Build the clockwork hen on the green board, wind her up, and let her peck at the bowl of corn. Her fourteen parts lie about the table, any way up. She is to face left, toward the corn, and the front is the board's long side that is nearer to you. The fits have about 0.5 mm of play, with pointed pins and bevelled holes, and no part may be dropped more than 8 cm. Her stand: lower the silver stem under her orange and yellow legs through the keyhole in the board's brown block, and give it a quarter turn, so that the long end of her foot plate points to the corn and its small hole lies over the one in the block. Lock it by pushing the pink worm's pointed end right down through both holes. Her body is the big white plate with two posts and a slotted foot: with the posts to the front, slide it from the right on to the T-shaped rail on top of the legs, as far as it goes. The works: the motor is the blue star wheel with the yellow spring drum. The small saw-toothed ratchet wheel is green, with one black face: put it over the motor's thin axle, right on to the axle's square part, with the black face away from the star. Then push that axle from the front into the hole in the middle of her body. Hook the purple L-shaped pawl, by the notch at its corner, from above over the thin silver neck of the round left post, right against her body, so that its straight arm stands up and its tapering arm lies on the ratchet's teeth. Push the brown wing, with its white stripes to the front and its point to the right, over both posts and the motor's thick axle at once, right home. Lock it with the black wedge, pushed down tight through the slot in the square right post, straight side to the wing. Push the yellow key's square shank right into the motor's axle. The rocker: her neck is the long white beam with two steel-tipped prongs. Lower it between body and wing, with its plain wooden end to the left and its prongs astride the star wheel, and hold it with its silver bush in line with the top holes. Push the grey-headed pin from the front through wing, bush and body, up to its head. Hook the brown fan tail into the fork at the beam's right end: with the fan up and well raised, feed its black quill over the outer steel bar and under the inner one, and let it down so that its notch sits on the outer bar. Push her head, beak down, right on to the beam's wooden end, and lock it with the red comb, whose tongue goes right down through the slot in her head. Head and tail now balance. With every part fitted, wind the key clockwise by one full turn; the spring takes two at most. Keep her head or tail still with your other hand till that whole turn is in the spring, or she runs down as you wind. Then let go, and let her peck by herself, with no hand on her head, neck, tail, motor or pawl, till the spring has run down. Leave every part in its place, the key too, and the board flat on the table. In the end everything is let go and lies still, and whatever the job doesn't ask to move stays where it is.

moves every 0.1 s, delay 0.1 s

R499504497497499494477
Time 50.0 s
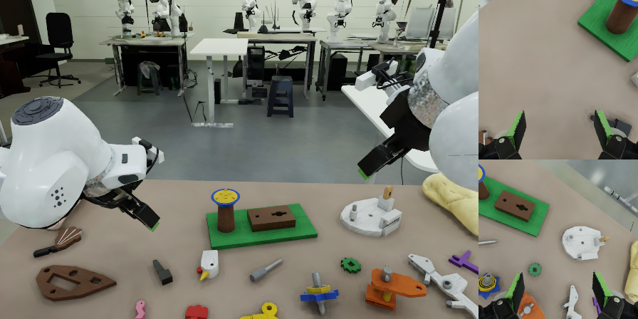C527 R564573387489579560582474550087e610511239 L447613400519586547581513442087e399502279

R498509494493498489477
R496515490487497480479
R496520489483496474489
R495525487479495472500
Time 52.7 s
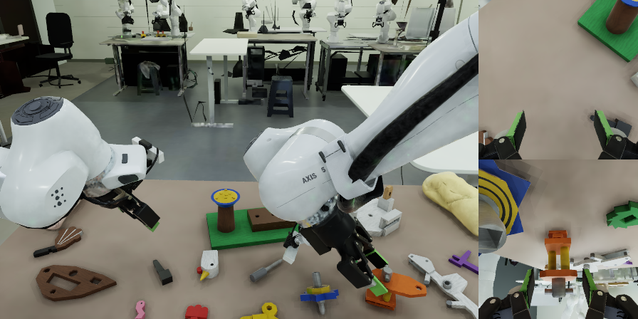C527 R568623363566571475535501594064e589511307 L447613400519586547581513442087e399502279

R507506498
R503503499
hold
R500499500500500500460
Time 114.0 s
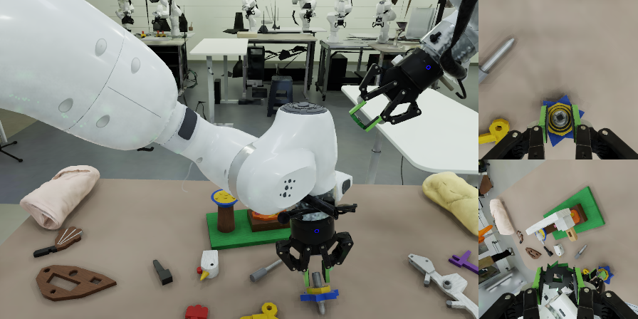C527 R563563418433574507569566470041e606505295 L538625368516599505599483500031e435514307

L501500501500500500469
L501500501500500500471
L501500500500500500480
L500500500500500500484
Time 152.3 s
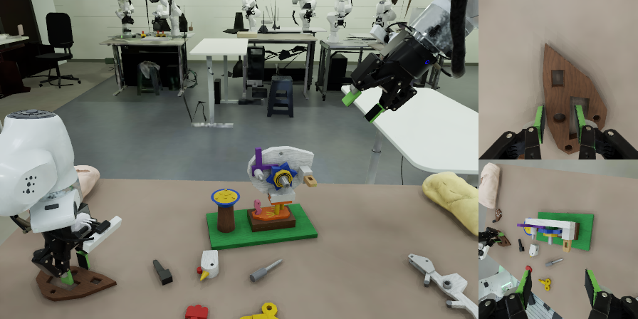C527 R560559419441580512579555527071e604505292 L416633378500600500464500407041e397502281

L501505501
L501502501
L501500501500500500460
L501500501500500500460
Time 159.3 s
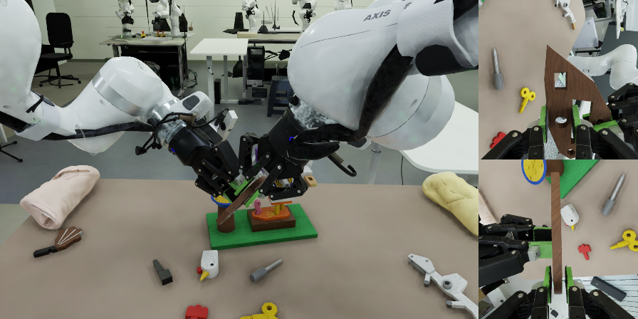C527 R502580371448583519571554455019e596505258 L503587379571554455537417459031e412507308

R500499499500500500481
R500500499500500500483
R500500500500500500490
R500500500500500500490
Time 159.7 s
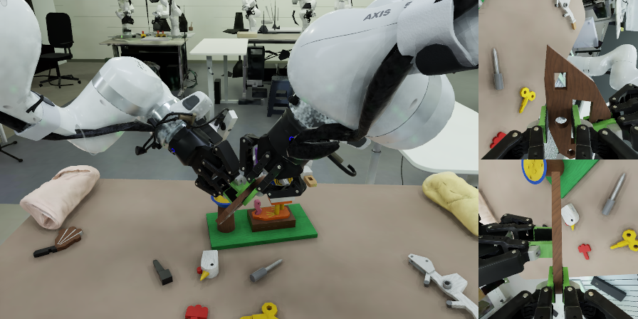C527 R502580370448583519571554455011e596505258 L503587379571554455537417459031e412507308

R500500500500500500490
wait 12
L500500500500500500514
L500500500500500500508
L500500500500500500508
hold
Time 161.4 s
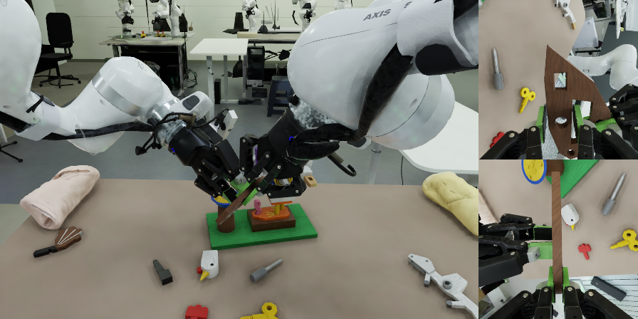C527 R502580370448583519571554455010e596505258 L503587379571554455537417459039e412507308

hold
hold
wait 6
L493495504
L487489509
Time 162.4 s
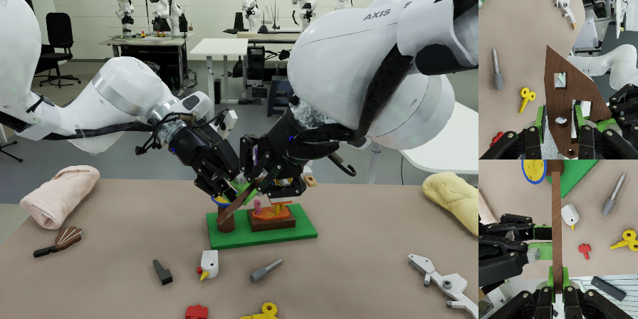C527 R502580370448583519571554455010e596505258 L503587380571554455537417459039e412507308

L480482509507503498531
L479479505514505497531
L485479496523508495528
L489482491529511493520
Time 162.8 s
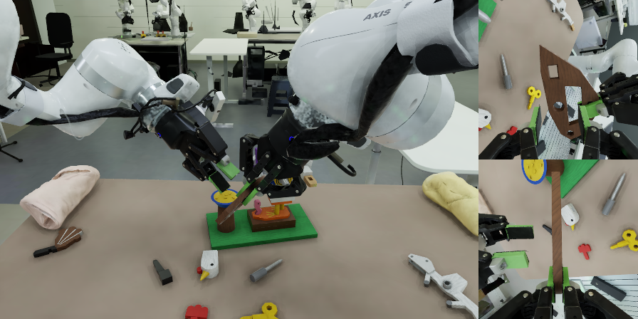C527 R502580370448583519571554455010e596505258 L496579383571557459531423444054e409506304

L492485489531513494511
L491486491531514495500
R505500506496504499490 L490486492531514497500
R510500512492508498490 L491488491531514498500
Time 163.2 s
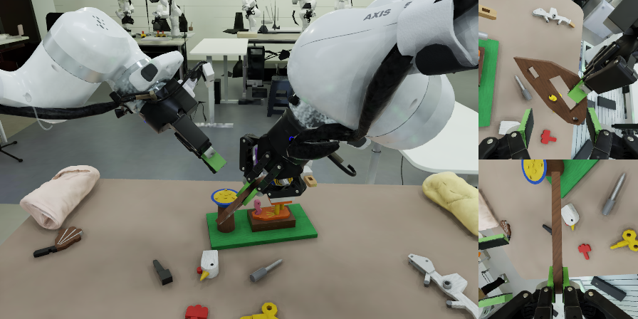C527 R502580371448584519570554454010e596505259 L493571380570566474510455411070e402502289

R519501523486514496490 L491488490531515499500
R523502530482519495490 L491489491530516500500
R527507535480522493490 L490490492530516501500
R526509535480523493490 L491490492530517502500
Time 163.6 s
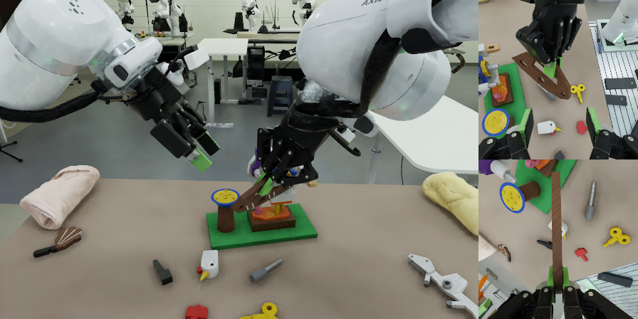C527 R512581380457589511558537428010e594504268 L489565377567573490486499401070e396502275

R526515535481524491490 L491491491529517504500
R527516535482524490490 L490491492529517506500
R521516533486520491490 L491493493527517507500
R516514530489516493490 L491493492525516507500
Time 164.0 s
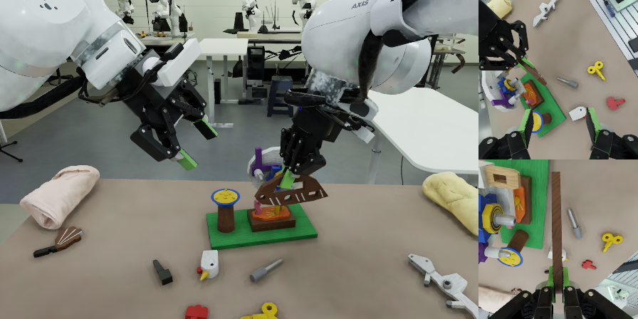C527 R524587394470595499531508405010e595504287 L486560374562578506460539417070e390505264

R505508524495509496490 L493496495518512505500
R497502521 L495498496513508504500
R495499511 L497501498506504502500
R498501504
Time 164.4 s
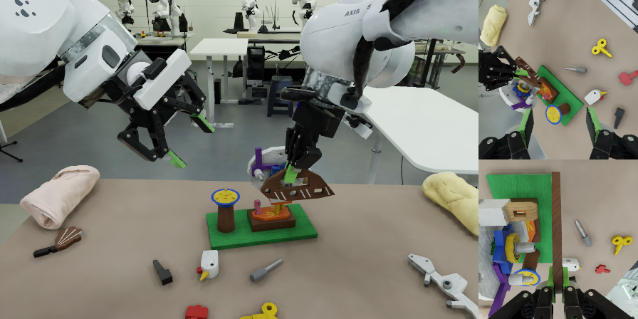C527 R526590403474596495520501402010e597507299 L484558372559579516445553436070e386507258

hold
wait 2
R499501506
R498501511
R497501513
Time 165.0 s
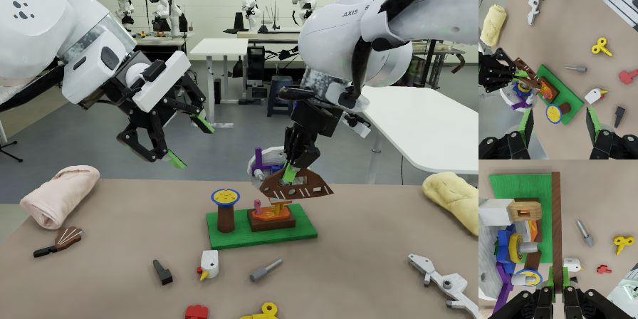C527 R526590405474596496520501402010e597508301 L484558372559579516445554436070e386507257

R497501511
R497500508
R497500507
R499501505
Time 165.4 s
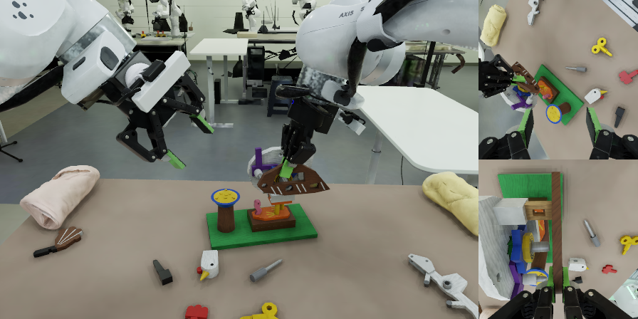C527 R525590409474596495520501402010e598509305 L484558372559579516445554436070e386507257

R500501502
hold
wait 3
R499500505
R498500509499500500490
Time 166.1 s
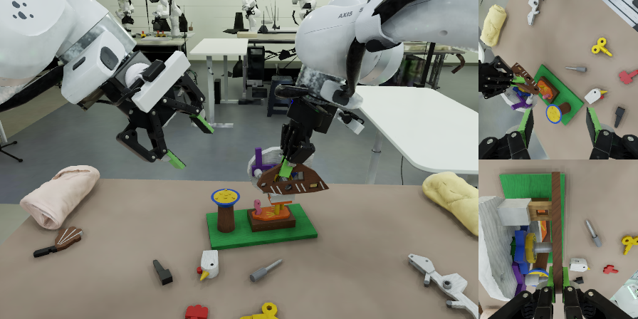C527 R525590410474596495520501402010e598510307 L484558372559579516445554437070e386507257

R497500512
R498500512
R498500507
hold
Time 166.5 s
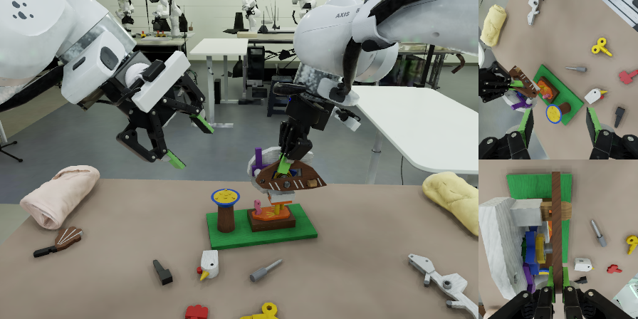C527 R524590414474596494520500402010e598512311 L484558372559579516445554437070e386507257

hold
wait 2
R499500504
R498500507499499500490
R498500509
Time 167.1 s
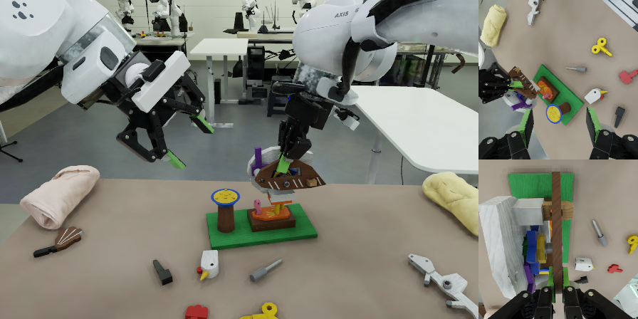C527 R524590414474596494520500402010e598512312 L484558372559579516445554437070e386507257

R498501510
R499501506
hold
hold
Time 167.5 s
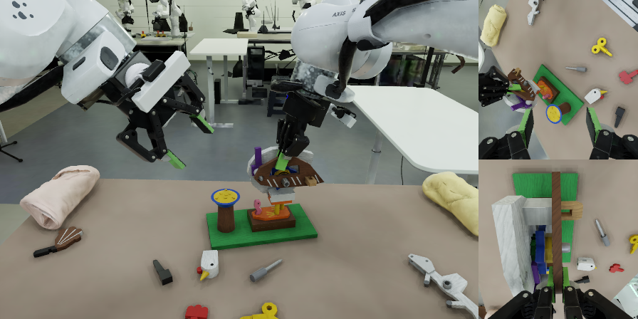C527 R523590417474596493521499402010e598514315 L484558372559579516445554437070e386507258

hold
L499496510500503501500
R500500500 L498491519500506501500
R500500500500500500514 L496487539499512501500
R500500500500500500507 L496486550499516501500
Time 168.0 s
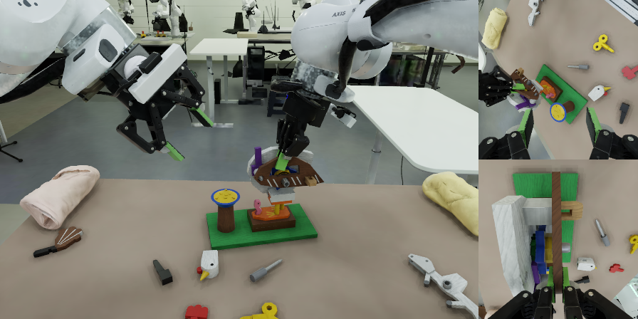C527 R523590417474596493521499402010e598514315 L483556377559579513440554441070e388505263

R502491501500500500507 L495490556499517501500
R505482500 L496494553499517500500
R503471495502495500518 L497498538499512500500
R498468490505491501521 L497500527499508500500
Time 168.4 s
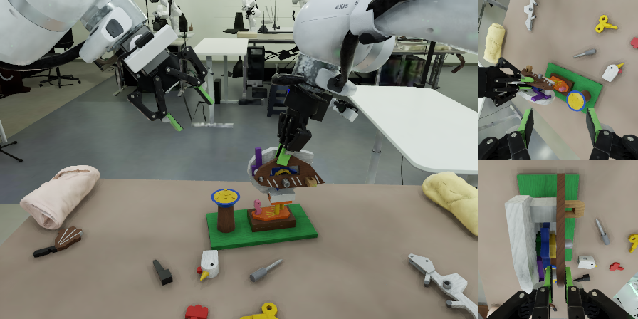C527 R524586418474596494522500403018e598514314 L481553399560580499428553456070e397502285

R482480477512482503519 L501499509500504500500
R471494468518474503509 L500499502
R466508463521473502500
R467509464521473501500
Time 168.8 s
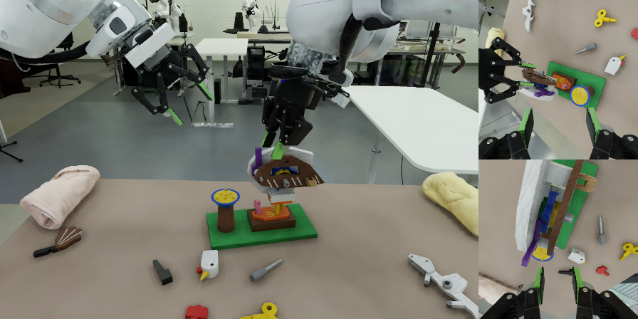C527 R515578409472596506551520416039e596508302 L481553403560580495426554460070e401503292

R469512467521473499500
R468516467522473498500
R467521466522474496500
R468524467522474495500
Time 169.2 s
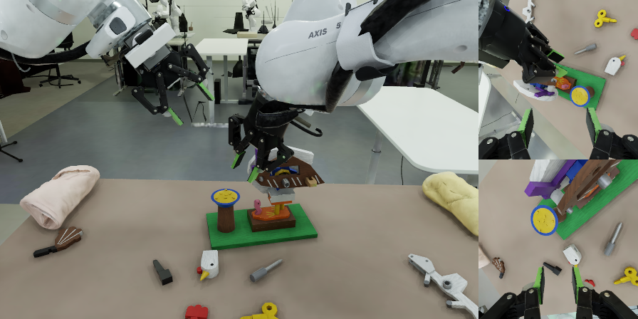C527 R500583395468592524580540455038e592505286 L481553403560580495426553460070e401503292

R469529469522475493500
R469532469522476492500
R475530474519481492500
R480526480515486494500
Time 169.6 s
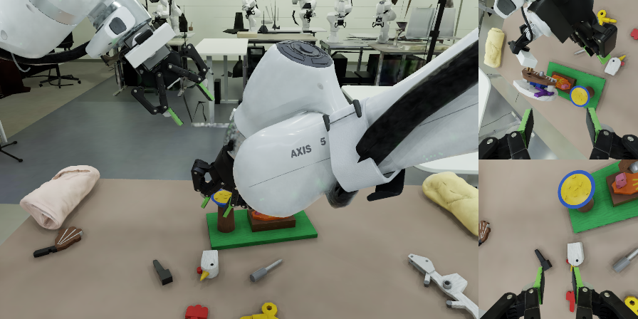C527 R486595381465585540593537502038e590504280 L481553403560580495426553460070e401503292

R486520489511490495500
R488518490509492496500
R490515491508493496500
R490514491508494496500
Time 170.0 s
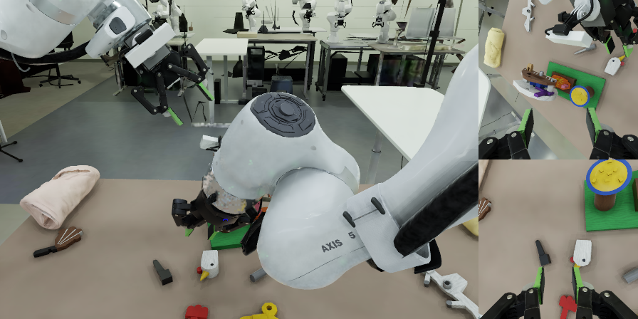C527 R480603374464580548593528523038e589505285 L481553403560580495426553460070e401503292

R489515492508494495500
R489516492508493495500
R487520490509492494500
R485523488511491494500
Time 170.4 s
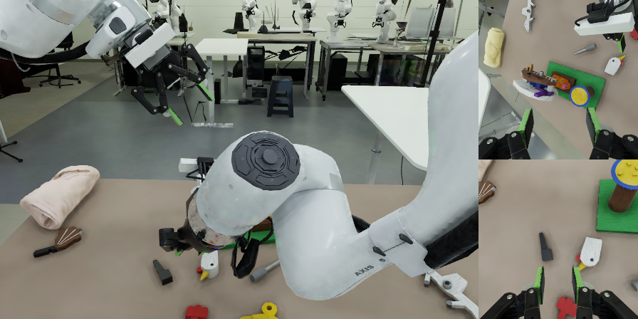C527 R475610370464577553591518537038e589507294 L481553403560580495426553460070e401503292

R480530492512492493500
R478536499511492493500
R482531510506496497500
R487521518
